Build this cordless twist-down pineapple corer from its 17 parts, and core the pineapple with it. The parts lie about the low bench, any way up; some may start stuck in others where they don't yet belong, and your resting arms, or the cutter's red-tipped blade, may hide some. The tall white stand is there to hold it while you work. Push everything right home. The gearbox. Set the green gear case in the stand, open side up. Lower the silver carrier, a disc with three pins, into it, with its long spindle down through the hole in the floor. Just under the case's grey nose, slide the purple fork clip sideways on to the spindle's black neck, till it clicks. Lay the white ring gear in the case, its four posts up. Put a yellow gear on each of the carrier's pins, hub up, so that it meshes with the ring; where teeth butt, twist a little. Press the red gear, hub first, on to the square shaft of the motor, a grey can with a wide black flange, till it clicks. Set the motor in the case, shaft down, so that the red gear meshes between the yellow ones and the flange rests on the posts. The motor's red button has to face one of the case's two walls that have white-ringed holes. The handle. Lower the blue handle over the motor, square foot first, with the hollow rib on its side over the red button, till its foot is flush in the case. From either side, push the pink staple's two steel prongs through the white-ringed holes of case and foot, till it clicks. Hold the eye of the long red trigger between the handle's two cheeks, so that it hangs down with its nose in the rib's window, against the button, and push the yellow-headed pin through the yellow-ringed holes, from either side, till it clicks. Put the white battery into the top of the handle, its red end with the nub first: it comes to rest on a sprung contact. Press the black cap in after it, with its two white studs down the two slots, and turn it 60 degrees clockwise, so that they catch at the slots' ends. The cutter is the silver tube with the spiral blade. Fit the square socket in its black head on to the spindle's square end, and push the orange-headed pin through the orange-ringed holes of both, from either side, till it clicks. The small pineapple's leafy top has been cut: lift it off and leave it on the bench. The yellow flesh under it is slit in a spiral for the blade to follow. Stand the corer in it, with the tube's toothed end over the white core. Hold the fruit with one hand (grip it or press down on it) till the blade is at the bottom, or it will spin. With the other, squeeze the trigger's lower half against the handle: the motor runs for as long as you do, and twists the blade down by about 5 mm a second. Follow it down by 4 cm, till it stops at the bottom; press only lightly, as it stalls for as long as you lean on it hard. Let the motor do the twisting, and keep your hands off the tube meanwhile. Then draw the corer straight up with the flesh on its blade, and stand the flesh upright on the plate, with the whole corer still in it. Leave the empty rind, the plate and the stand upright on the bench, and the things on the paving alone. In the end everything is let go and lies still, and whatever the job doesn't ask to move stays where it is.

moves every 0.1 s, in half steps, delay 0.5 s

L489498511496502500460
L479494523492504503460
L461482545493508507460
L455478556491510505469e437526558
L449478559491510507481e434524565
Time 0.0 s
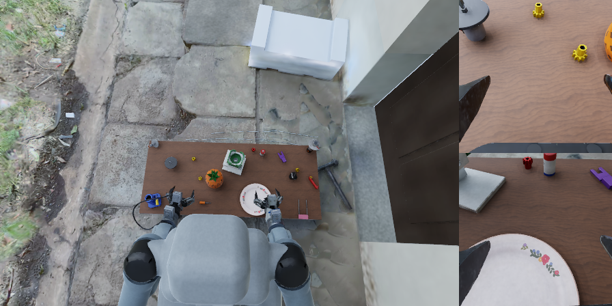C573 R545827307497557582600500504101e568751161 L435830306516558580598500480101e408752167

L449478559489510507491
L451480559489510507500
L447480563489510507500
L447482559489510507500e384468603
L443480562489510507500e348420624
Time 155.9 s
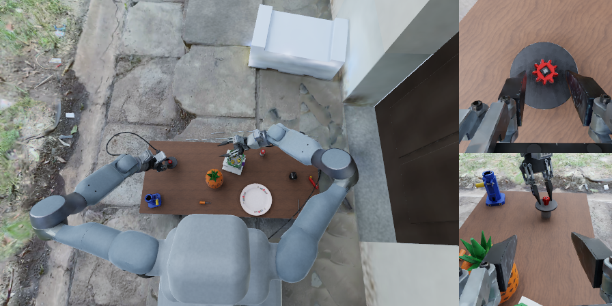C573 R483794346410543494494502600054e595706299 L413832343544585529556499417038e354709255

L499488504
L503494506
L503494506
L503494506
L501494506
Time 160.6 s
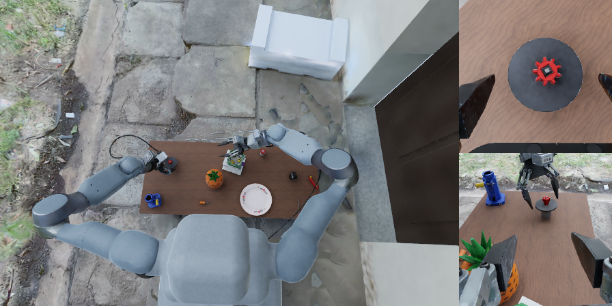C573 R483794346410543494494502600054e595706299 L413835344540586531562500422094e355711259

hold
hold
L500500502502500498463
L500500502502500498462
L496502500500500500472
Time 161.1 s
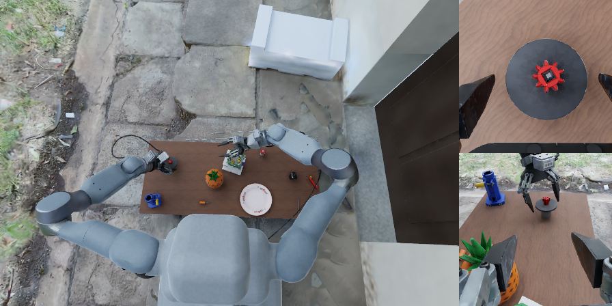C573 R483794346410543494494502600054e595706299 L414837344540586531562500422094e356712260

L496500500500500500489
L496500500500500500489
L496500500500500502489
hold
hold
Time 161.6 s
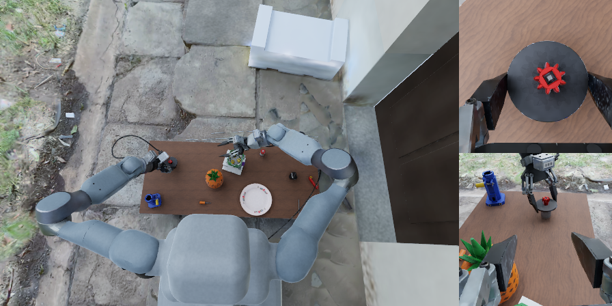C573 R483794346410543494494502600054e595706299 L414837344540586532562500422069e356712260

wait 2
R500490496489508507500 L498490500
R497480494478518515500 L498478500
R501480490474524517500 L504454503500498496490
R499478488474524517500 L511436507
R497478488474522517500 L522432511496496486490
R495478491474522517500 L532436512491494479490
R497478490472522518500 L534448512489492473490
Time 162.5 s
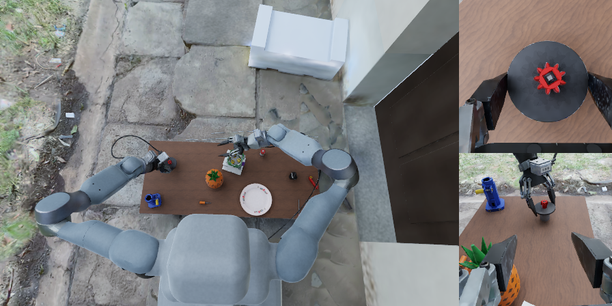C573 R483792346407538496500509600054e597707297 L413836344539587531563500422069e355711259

R499476488472522518500e532524464 L532454516488490471490
R499478488474524517500e531524462 L532458514486488469490
R497476488474524519500 L536456514484488468490
R494476487474522517500 L536458514484488470490
R495476489472522518500 L534462512484488470490
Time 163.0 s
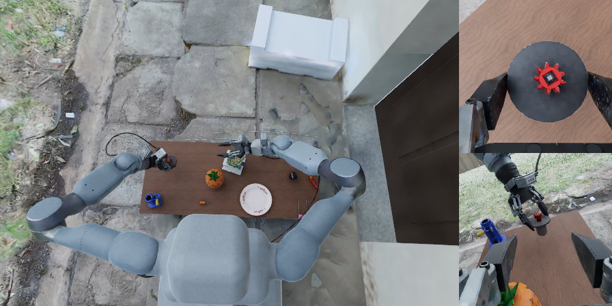C573 R483786345403523509517534592054e604711290 L418824343549583527565485426069e354708256

R497474488472522518500 L535462510484490468490
R496478486474522517500 L533464508484490470490
R496476486474522517500 L533462510484488470490
R496474486474522519500e520520463 L535462508484488468490
R497474488474524519500e518522464 L535462508484490468490
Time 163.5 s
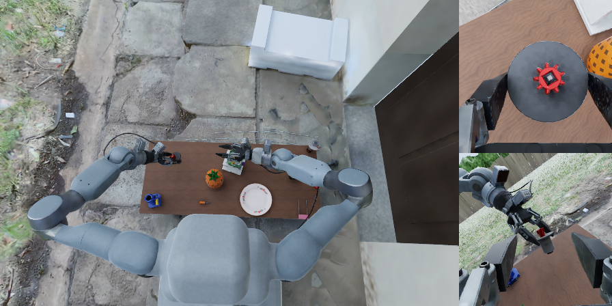C573 R483780344404512526529558576054e610716282 L428815343568570521564456438069e354709257

R497476488474524517500 L535464508484490470490
R494474487474522517500 L535462508484488470490e504520503
R495472489474522519500 L537462505484488468490e504520503
R497482490485512512500 L537460505484488468490
R497494492494502503500 L537462505484490470490
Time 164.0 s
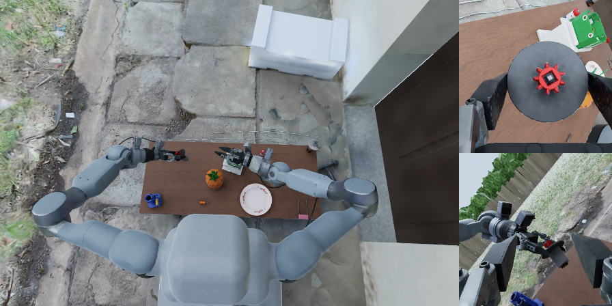C573 R483774343411506544532578553054e615719275 L438807343584551519553430453069e355711260

L537462505484490468490
L537462505482490468490
L535462504482490468490
L537458505484488468490
L541460503484488468490
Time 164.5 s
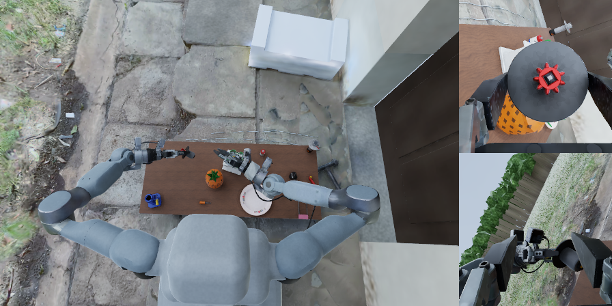C573 R482770341417505555529589536054e617721271 L448798343593530522535411471069e357715262

L540460501484490468490
L538460501484490468490
L534464502486490471490
L526474501492494481490
L522476501494496483490
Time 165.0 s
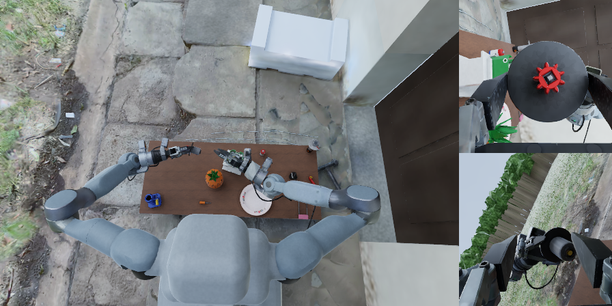C573 R482770341417505555529589535054e617721271 L458789344595507530511401489069e358719263

L519474506494494483490
L520478501494496485490
L516482502495496489490
L513482504495496489490
L508486503499498492490
